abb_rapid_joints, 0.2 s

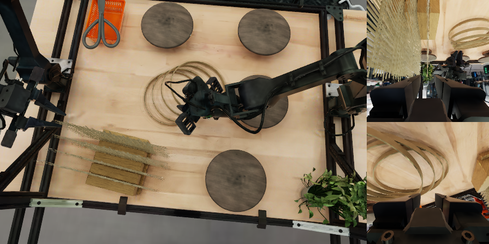R joints 14 113 72 -8 21 42, -58 37 87, 22 67 -71, -85 49 21, 23. L joints -85 58 56 -70 -53 -71, -170 318 238, -13 -81 -57, 99 -15 -2, 22. Camera -305 20 829, 25 2 -97, 9 -100 1
T_ROB_R: MoveAbsJ [14.0,112.8,72.1,-8.4,21.4,41.6], vmax, fine, tool0;
T_ROB_R: g_MoveTo 22.9;
T_ROB_L: MoveAbsJ [-85.4,57.7,55.6,-70.4,-53.4,-70.9], vmax, fine, tool0;
T_ROB_L: g_MoveTo 21.9;

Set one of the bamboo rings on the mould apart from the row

T_ROB_R: MoveAbsJ [14.1,114.9,70.4,-4.7,21.5,42.0], vmax, fine, tool0;
T_ROB_R: g_MoveTo 21.5;
T_ROB_L: MoveAbsJ [-82.7,56.4,50.8,-63.5,-52.4,-66.2], vmax, fine, tool0;
T_ROB_L: g_MoveTo 20.9;
